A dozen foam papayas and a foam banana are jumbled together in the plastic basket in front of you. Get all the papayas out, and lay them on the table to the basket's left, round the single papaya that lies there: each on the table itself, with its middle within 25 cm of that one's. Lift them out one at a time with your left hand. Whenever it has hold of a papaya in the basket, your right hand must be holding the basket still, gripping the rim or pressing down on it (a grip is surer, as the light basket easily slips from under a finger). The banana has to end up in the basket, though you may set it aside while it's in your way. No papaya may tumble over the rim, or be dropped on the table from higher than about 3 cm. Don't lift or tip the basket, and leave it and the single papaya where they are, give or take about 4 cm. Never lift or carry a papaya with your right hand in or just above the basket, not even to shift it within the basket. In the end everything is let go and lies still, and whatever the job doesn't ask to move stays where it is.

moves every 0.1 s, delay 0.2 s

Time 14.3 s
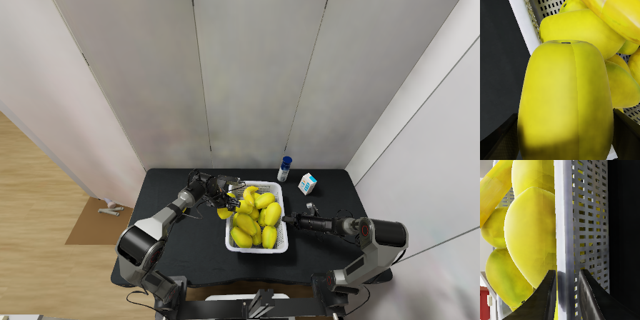C550 R552723352422551536555584499014 L484700357525596511592480468067

L461510521500501509490
L462512521500501509490
L462513522499500509490
L461513523499500509490
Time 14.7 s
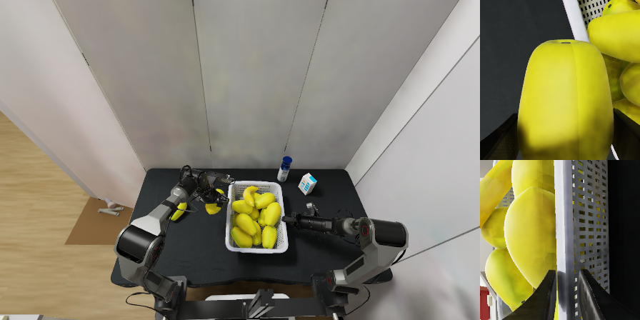C550 R552723352422551536555584499014 L473702362518598511594487468067

L463513522499500509490
L462513522498501509490
L461514523498501509490
L462513522498501508490
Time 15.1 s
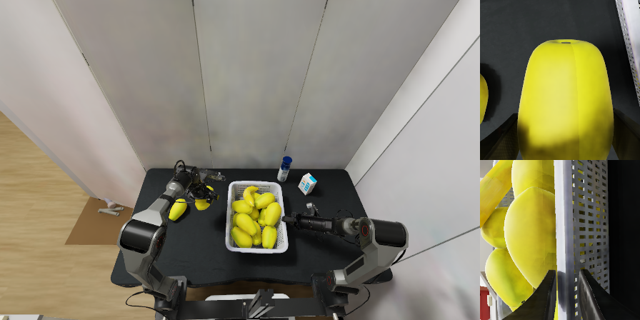C550 R552723352422551536555584499014 L461706368510599510595494469067

L461513521497501508490
L460513521497501508490
L461513521497502508490
L461514521497502508490
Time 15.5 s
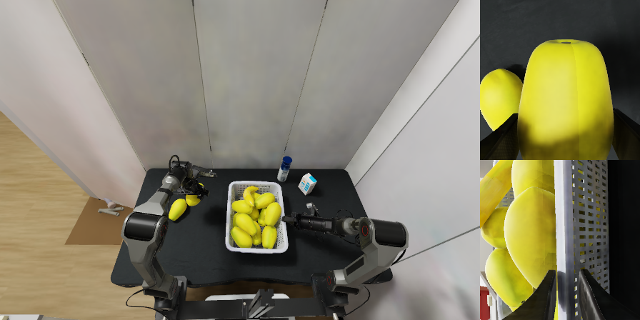C550 R552723352422551536555584499014 L449709374503600508595499468067

L460514521497502508490
L462513520497502508490
L461513520498503508490
L460513521498503508490
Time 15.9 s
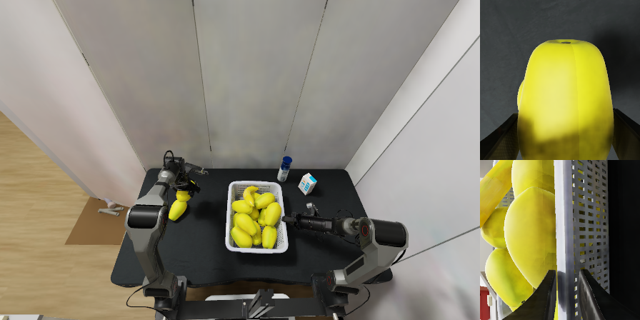C550 R552723352422551536555584499014 L436713381496600505594505467067

L461513520498503507490
L460513520497503507490
L460513520497503507490
L461513519497503507490
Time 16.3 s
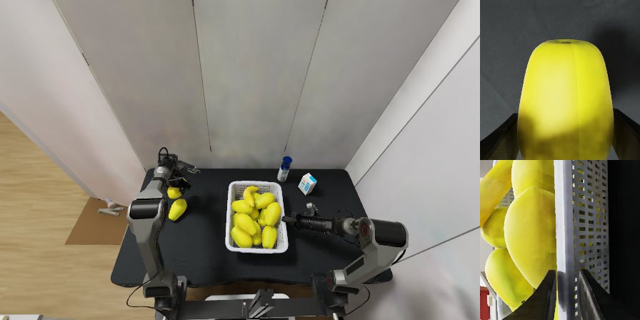C550 R552723352422551536555584499014 L423718388489599503592511464067

L461513519498503508490
L460513520498504508490
L461513519498504507490
L460515519498504507490
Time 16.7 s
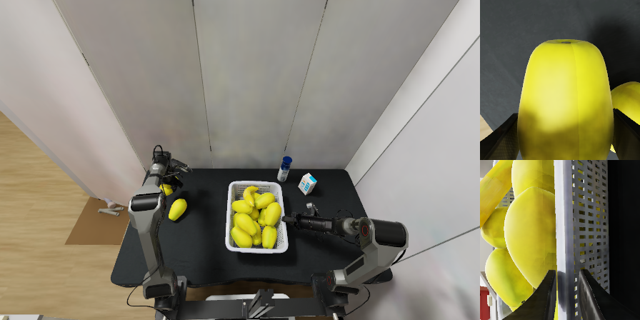C550 R552723352422551536555584499014 L412721393484599502591516461067

L460517518498504507490
L462518517497504507490
L469522513496503506490
L477524508496502504490
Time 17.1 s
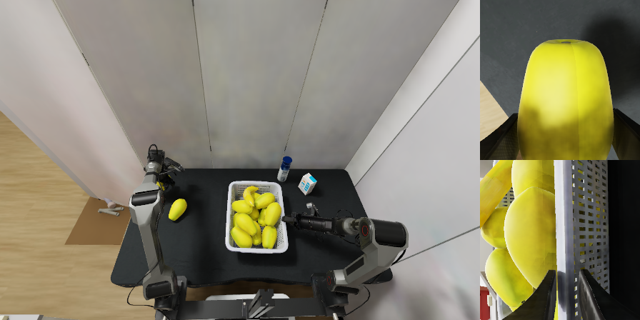C550 R552723352422551536555584499014 L400726399478598502588520457067

L483523505496501503490
L486520504497501502490
L488516504498501502490
L489513503498501502490
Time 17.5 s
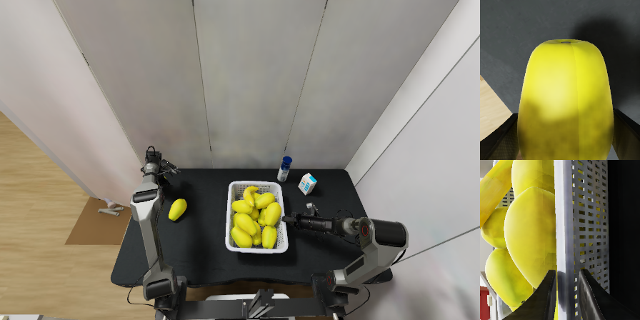C550 R552723352422551536555584499014 L394733401476597499587521455067

L492509503
L493508502
L495509500498500502490
L495510500
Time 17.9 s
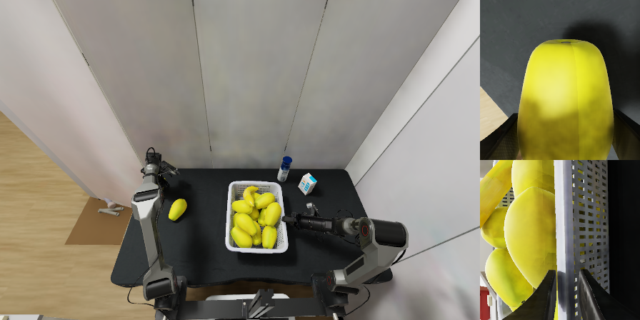C550 R552723352422551536555584499014 L392736402476597498586520454067

L495511500
L495510500498500501490
L495508501
L495505501
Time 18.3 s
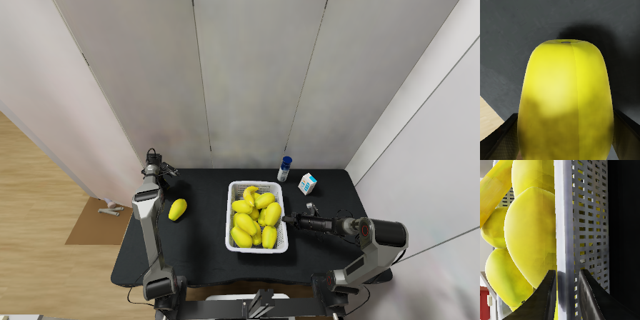C550 R552723352422551536555584499014 L392739402476597496586519453067

L496503500
L497502500
L497502500
L497502500
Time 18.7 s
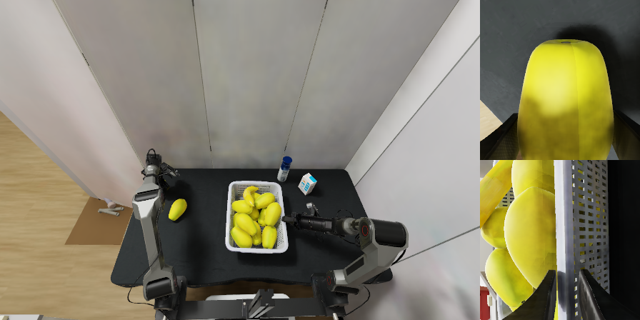C550 R552723352422551536555584499014 L392739402476597496586519453067

L498502499
L498502499
L499501500
L499501500
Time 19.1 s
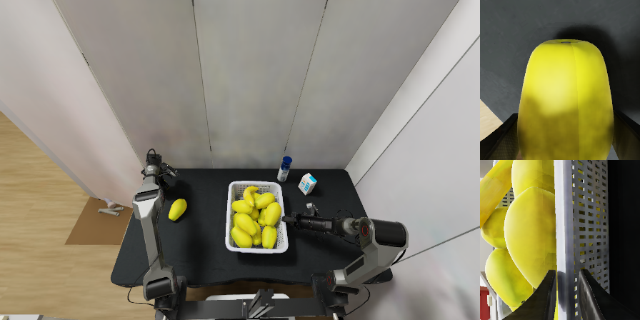C550 R552723352422551536555584499014 L391740402475597496586520453067

hold
hold
L500501500500500500515
L500501500500500500515
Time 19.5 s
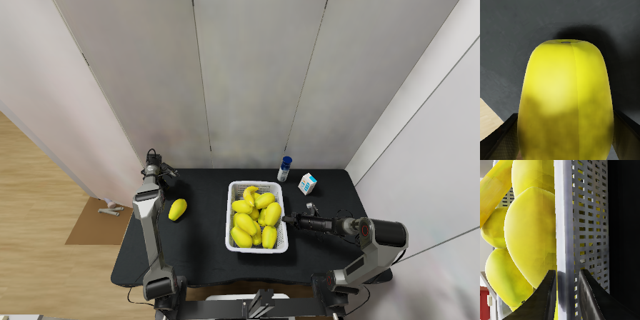C550 R552723352422551536555584499014 L391740402475597496586520453068

L502493500501500501512
L505484500502500501500
L513467498504499501500
L521453496507497501500
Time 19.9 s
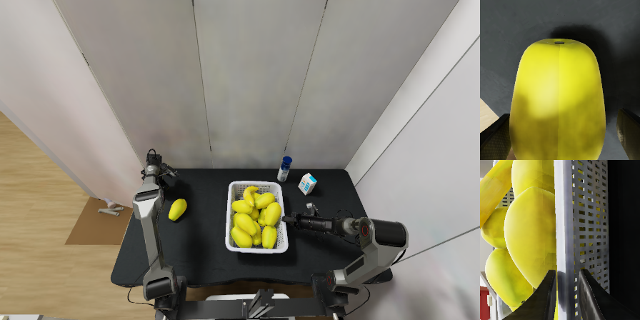C550 R552723352422551536555584499014 L391739402475597495586520453081

L535446490508494500518
L545445485509492499517
L552450479509490498508
L556454475508488497500
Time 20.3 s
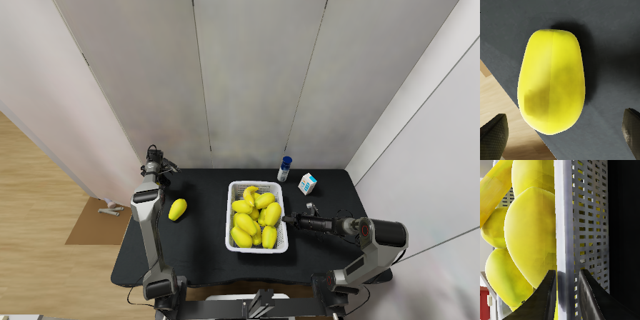C550 R552723352422551536555584499014 L401722399474596502588525460098

L557457474509488496500
L558458473511488495500
L557459473512489494500
L555459474512490493500
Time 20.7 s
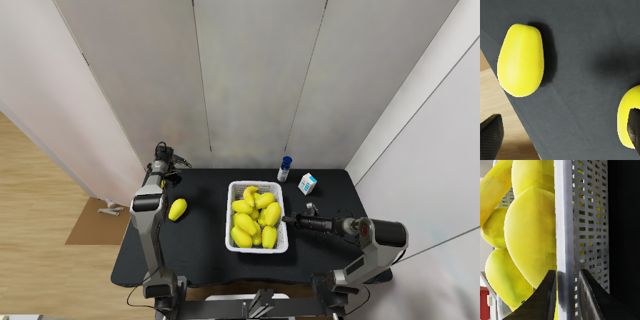C550 R552723352422551536555584499014 L419707391474596509592527473098

L550465477511491492500
L545472479510492492500
L529484485506494494500
L530489484505494494500
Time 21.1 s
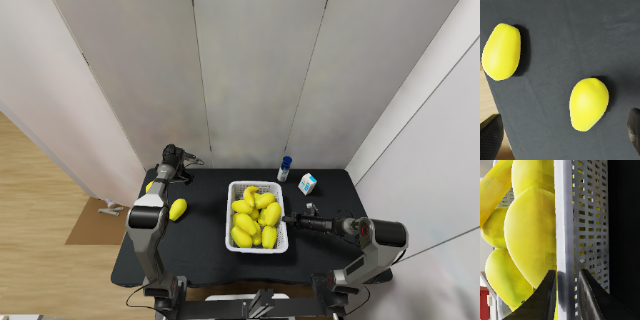C550 R552723352422551536555584499014 L432696386478596518595525483098

L534491482504494494500
L541490480505494493500
L543493479504493492500
L543498478503492491500
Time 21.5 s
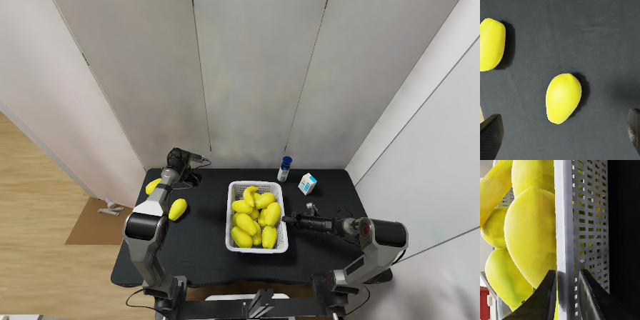C550 R552723352422551536555584499014 L444693380482596522597521491098

L543501478502492491500
L544503479501492492500
L545504480501492492500
L544505480501492492500
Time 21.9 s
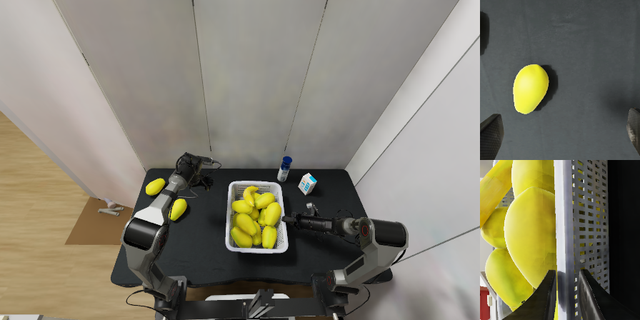C550 R552723352422551536555584499014 L457693374486597522599514499098

L543505478501492492500
L543505479501492491500
L544504480501492491500
L544504480500492491500
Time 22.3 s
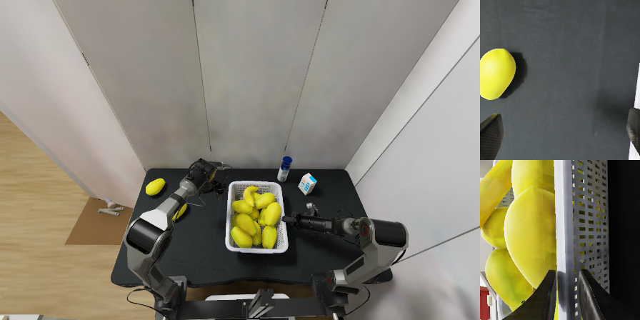C550 R552723352422551536555584499014 L469695368489597521599510506098

L545505480500492492500
L545507480500492492500
L545508480499491492500
L545507480499491492500
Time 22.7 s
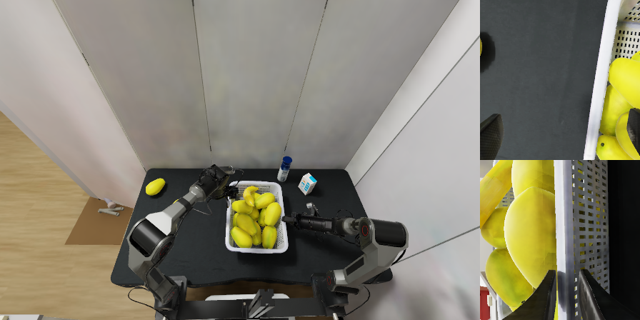C550 R552723352422551536555584499014 L482696362494598521599503514098

L546507481499491492500
L544506482500491492500
L540505484500492492500
L534503487500493493500
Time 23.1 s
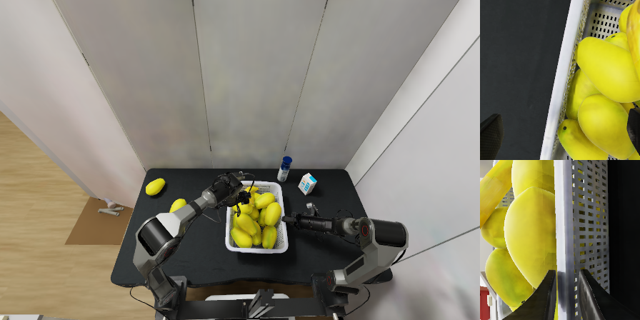C550 R552723352422551536555584499014 L495699356498598519597498524098

L529502489499494494500
L524502491499495495500
L520502493499496495500
L517502493500497496500
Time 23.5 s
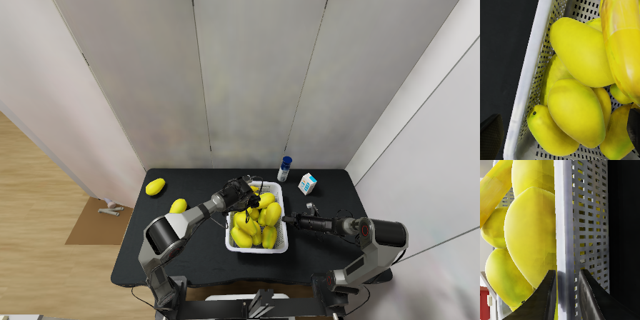C550 R552723352422551536555584499014 L504700353500598519595494530098

L515501494500497496500
L515501494500498496500
L515500495500498496500
L515500495500498496500
